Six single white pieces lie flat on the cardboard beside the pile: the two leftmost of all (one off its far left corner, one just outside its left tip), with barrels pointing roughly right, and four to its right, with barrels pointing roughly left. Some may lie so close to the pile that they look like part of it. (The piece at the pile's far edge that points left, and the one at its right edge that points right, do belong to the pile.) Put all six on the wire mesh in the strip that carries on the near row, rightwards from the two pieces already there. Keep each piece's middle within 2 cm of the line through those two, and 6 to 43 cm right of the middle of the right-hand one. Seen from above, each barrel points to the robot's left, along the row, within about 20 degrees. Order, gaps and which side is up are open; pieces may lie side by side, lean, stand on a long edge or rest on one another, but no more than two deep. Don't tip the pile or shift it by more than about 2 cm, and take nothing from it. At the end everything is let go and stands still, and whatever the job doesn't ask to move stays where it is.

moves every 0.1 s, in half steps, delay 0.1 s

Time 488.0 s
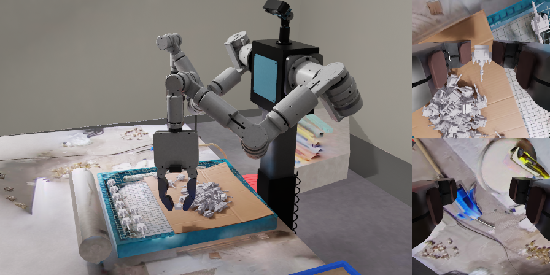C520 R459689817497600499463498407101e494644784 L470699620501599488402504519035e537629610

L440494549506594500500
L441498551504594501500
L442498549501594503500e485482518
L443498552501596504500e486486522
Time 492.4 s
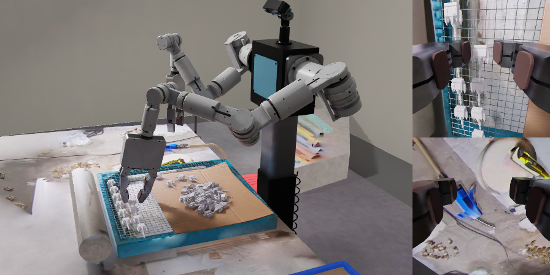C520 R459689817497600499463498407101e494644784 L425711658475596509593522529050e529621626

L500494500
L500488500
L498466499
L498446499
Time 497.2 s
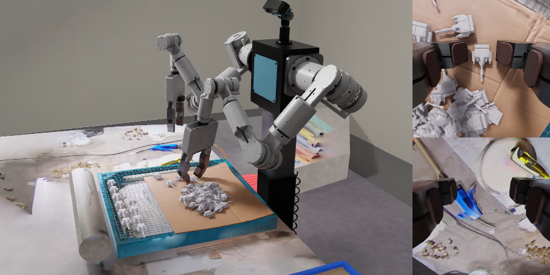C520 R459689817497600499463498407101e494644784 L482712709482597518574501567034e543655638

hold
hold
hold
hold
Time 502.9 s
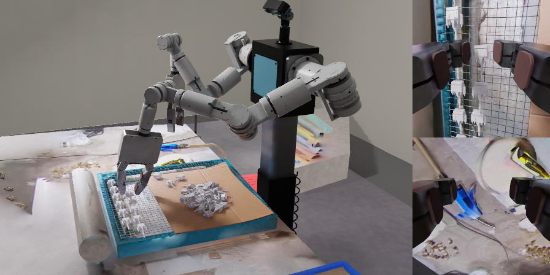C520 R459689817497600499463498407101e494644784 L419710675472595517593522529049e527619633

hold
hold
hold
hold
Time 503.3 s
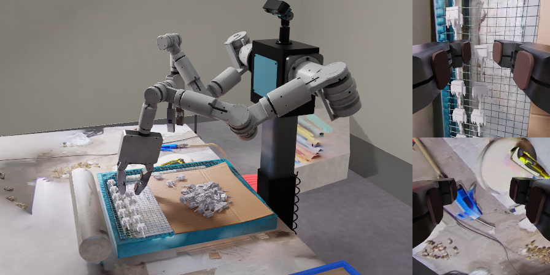C520 R459689817497600499463498407101e494644784 L419710675472595517593522529048e527619633

hold
L500494500
L500488500
L500466500
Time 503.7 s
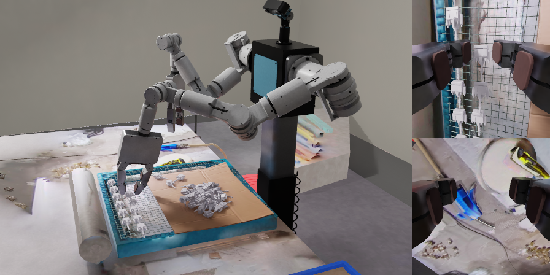C520 R459689817497600499463498407101e494644784 L419710675472595517593522529049e526619633

L500446500
L506442508500506500500
L514444514499510497500
L542462532498522493505
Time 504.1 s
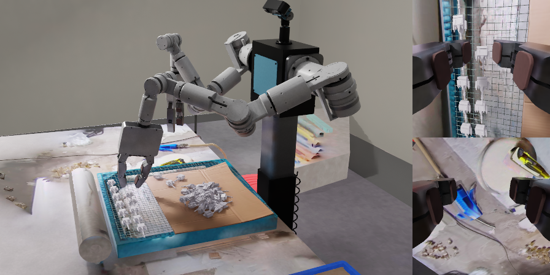C520 R459689817497600499463498407101e494644784 L421701675474595517594521527049e525614633

L564480553498536489500
L583494566496546486500
L595496574499552485500
L598496577501552485500
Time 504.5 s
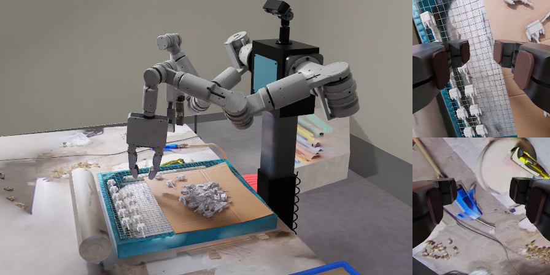C520 R459689817497600499463498407101e494644784 L436697686488597521599513498052e524609638

L600498578503552484500
L598506577507552486500
L597512575509552486500
L585518566510544489500
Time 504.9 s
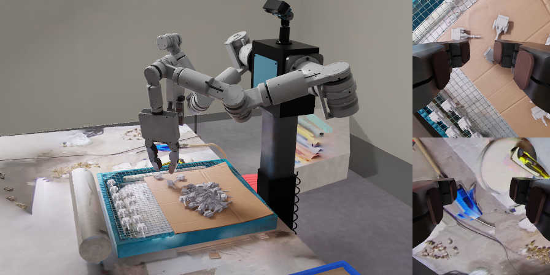C520 R459689817497600499463498407101e494644784 L460698704511596525588502453051e523605647

L568520554510534491500e498488516
L540516531506522496500
L517510506501508498500
L507504505
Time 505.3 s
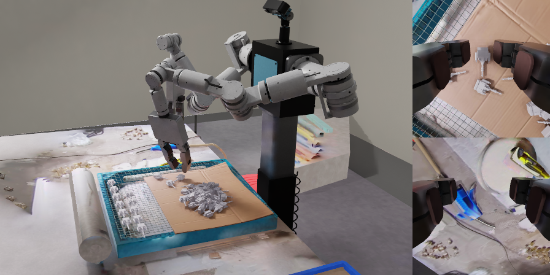C520 R459689817497600499463498407101e494644784 L470701712520594527580501440051e523603652

hold
hold
hold
hold
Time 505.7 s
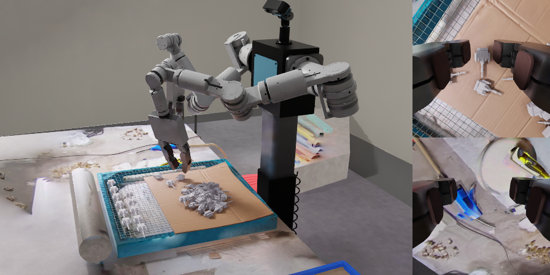C520 R459689817497600499463498407101e494644784 L470702712520594527579501439052e523603652

hold
hold
hold
hold
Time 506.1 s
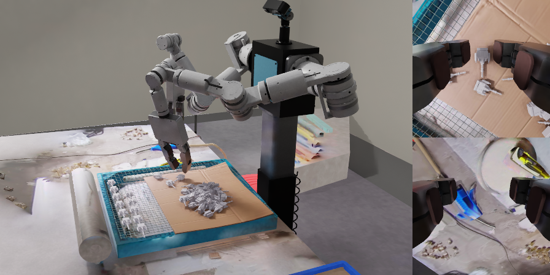C520 R459689817497600499463498407101e494644784 L470702712520594527579501439052e523603652

hold
hold
hold
hold
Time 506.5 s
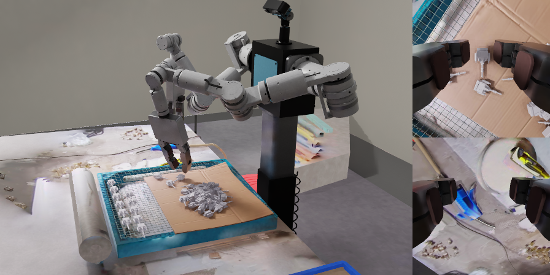C520 R459689817497600499463498407101e494644784 L470702712520594527579501439052e523603652

L500504500
L501506498
L503522499
L504536499500502500500
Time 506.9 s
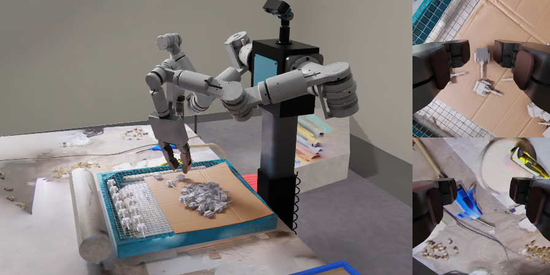C520 R459689817497600499463498407101e494644784 L471703712520594528579501439052e523604651

L504540499
L502540501
L500526500
L500514500
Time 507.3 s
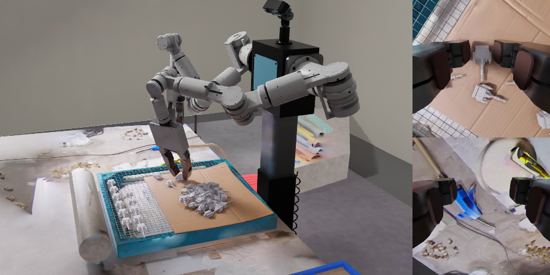C520 R459689817497600499463498407101e494644784 L471710712520594528579501438051e523608651

L500506500500500500486
L500504500500500500484
L500502500500500500505
hold
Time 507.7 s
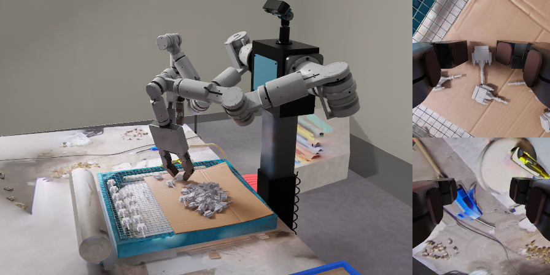C520 R459689817497600499463498407101e494644784 L470712712520594528579501439033e523609651

hold
hold
hold
hold
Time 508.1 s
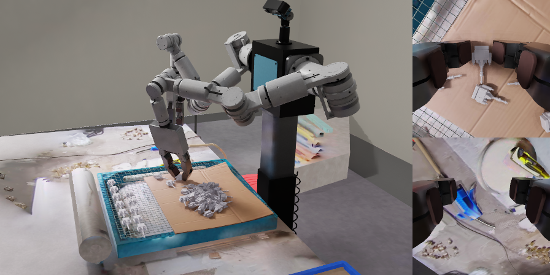C520 R459689817497600499463498407101e494644784 L470712712520594528579501439035e523609651

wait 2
L502494501
L502488501
L501470503
L502454505
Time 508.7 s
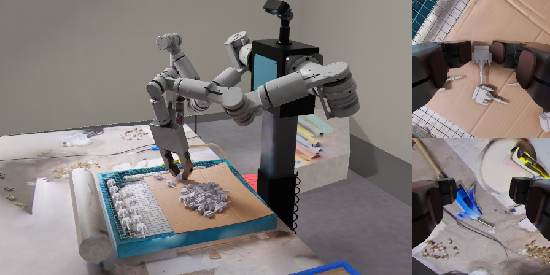C520 R459689817497600499463498407101e494644784 L471709713520594527578501438035e523608651

L501464504
L499478502
L500490500
Le501508504
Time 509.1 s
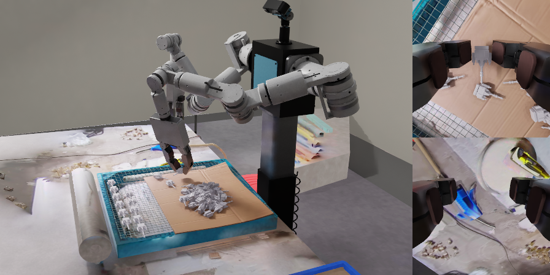C520 R459689817497600499463498407101e494644784 L471704713520594527578501438035e523606651

Le501508504
L503500503
hold
hold
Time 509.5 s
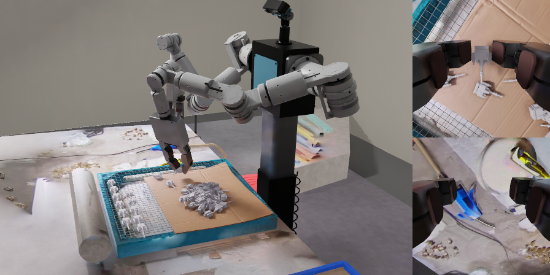C520 R459689817497600499463498407101e494644784 L471703713520594527579501438035e523607651

hold
hold
L494496498500498500500
L487492495499494502500
L459482485496480505500
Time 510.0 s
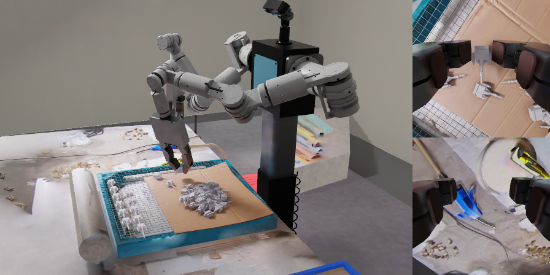C520 R459689817497600499463498407101e494644784 L471703713519594527580501440035e523606650

L431472478497468509500
L404476466497456514500e501510466
L386486457499446515500e502518465
L383494458504444514500
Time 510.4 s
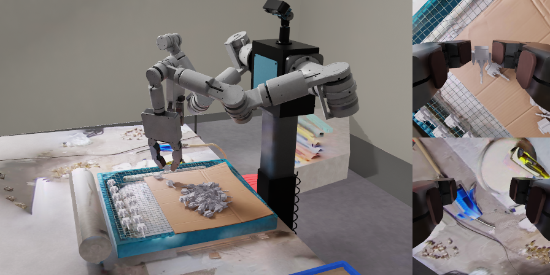C520 R459689817497600499463498407101e494644784 L454698707504596528593507464035e523606646

L382500456505444515500
L381510453507444515500
L384518457512444515500
L405530464513454511500
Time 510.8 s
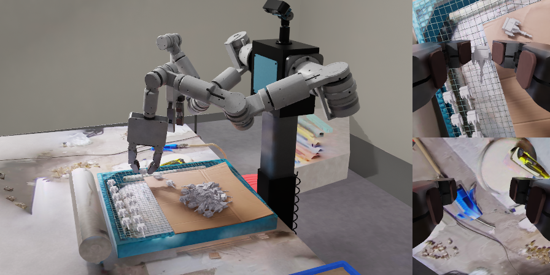C520 R459689817497600499463498407101e494644784 L428699698480593530598518507035e524611639

L426536469512466508500
L455532482507478505500
L484526490504490501500
L494520494
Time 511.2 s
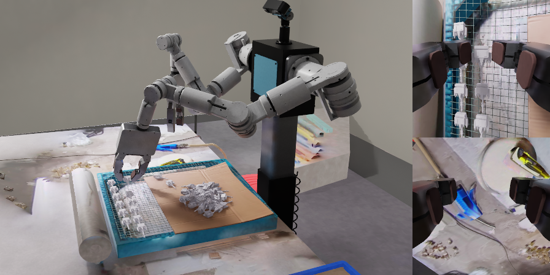C520 R459689817497600499463498407101e494644784 L414705693468590531593523530035e526618635

L500520494
L498518493
L498516493
L502510494
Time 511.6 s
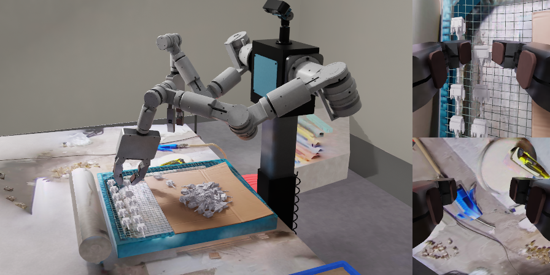C520 R459689817497600499463498407101e494644784 L413708692468589531592523531035e526620635

L501506498
L501504498500500500517
L500502500500500500517
hold
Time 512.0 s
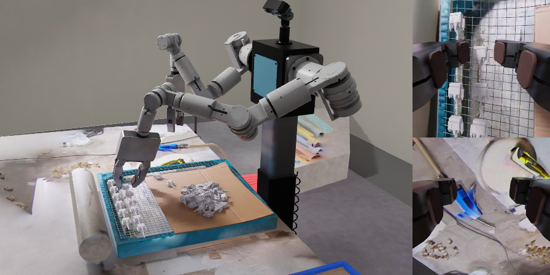C520 R459689817497600499463498407101e494644784 L413710691468589531592522531051e527621634

hold
hold
hold
hold
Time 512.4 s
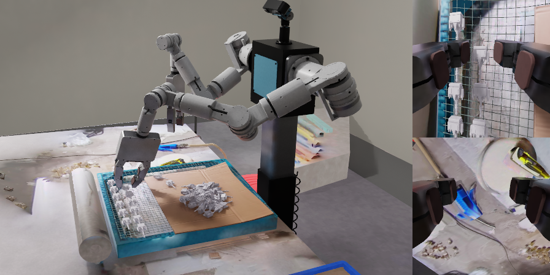C520 R459689817497600499463498407101e494644784 L413710691468589531592522532050e527621634

hold
hold
hold
hold
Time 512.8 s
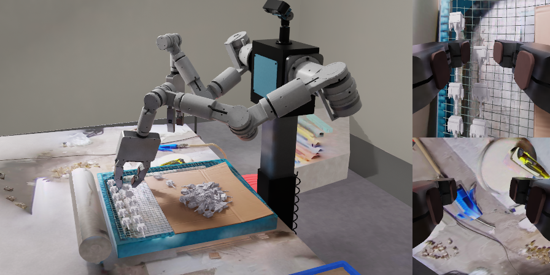C520 R459689817497600499463498407101e494644784 L413710691468589531592522532050e527621634

hold
hold
hold
hold
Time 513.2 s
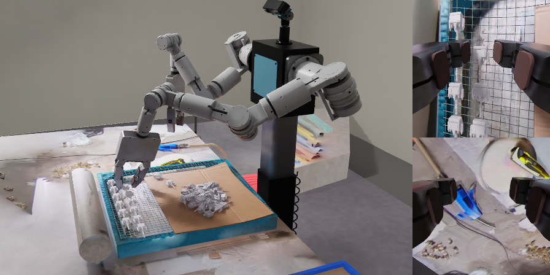C520 R459689817497600499463498407101e494644784 L413710691468589531592522532049e527621634

hold
hold
hold
hold
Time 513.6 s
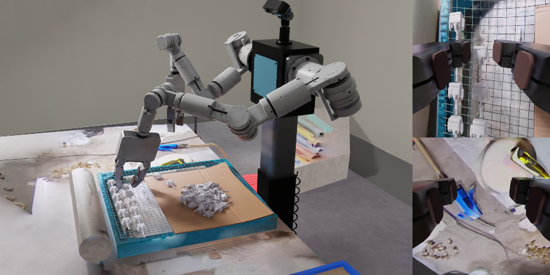C520 R459689817497600499463498407101e494644784 L413710691468589531592522532049e527621634

hold
hold
hold
hold
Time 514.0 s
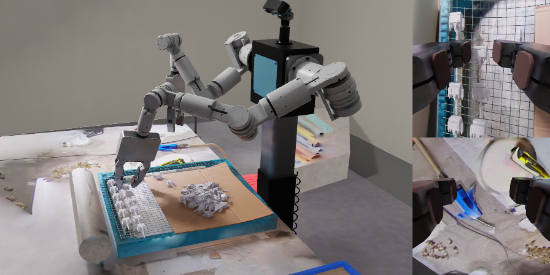C520 R459689817497600499463498407101e494644784 L413710691468589531592522532049e527621634

L500496500
L500490500
L500470500
L500454500
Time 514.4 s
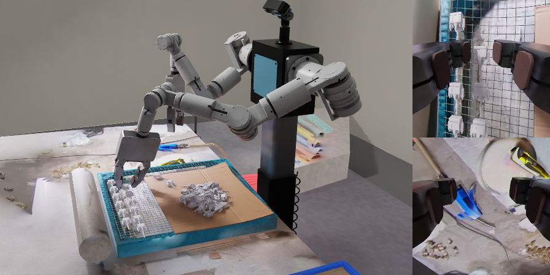C520 R459689817497600499463498407101e494644784 L414709691468589531592522531050e527620634

L506446502
L514446503499498497500
L542464507500494494505
L568478511501492490500
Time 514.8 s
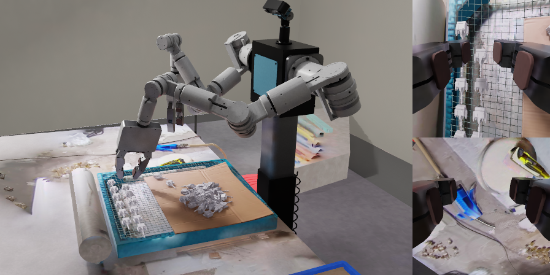C520 R459689817497600499463498407101e494644784 L416698692469590531592521533051e526618632

L597498513503490486500
L611502516503486486500
L617512518502486484500
L617520518502486484500
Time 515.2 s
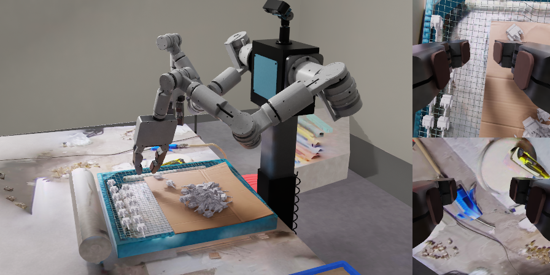C520 R459689817497600499463498407101e494644784 L440697696476593529590509543051e531627625

L598522516502488488500
L576524512501492490500
L547516506500496494500
L521508505499498497500
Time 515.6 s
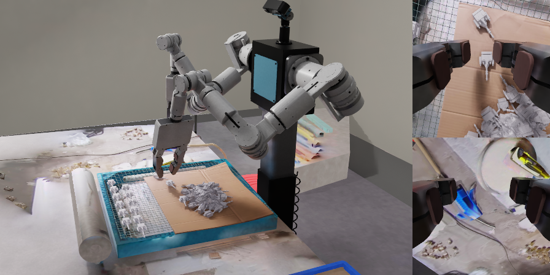C520 R459689817497600499463498407101e494644784 L456701698481594529587502549051e534634623

L508504503
hold
hold
hold
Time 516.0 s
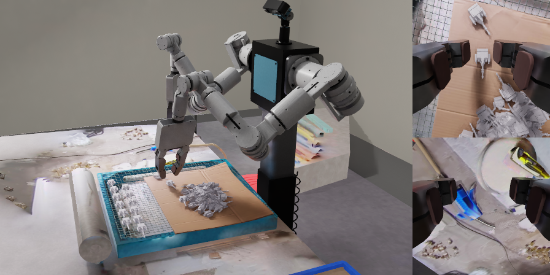C520 R459689817497600499463498407101e494644784 L458702698482594528587502550052e535635623

hold
hold
hold
hold
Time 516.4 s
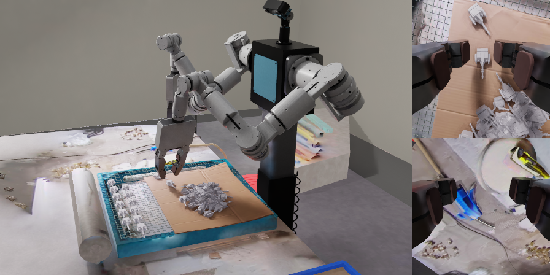C520 R459689817497600499463498407101e494644784 L458702698482594528587502550053e535635623

hold
hold
hold
hold
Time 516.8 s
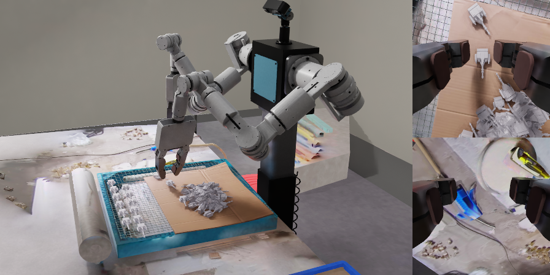C520 R459689817497600499463498407101e494644784 L458702698482594528587502550052e535635623

hold
hold
hold
hold
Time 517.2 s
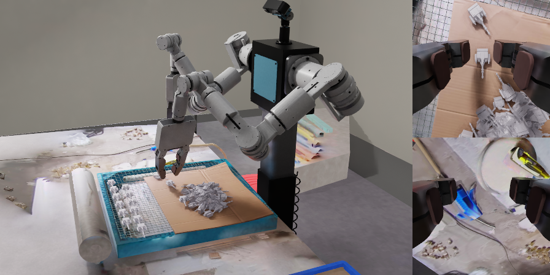C520 R459689817497600499463498407101e494644784 L458702698482594528587502550051e535636623

hold
L502504501
L503508499503500499500
L503522499
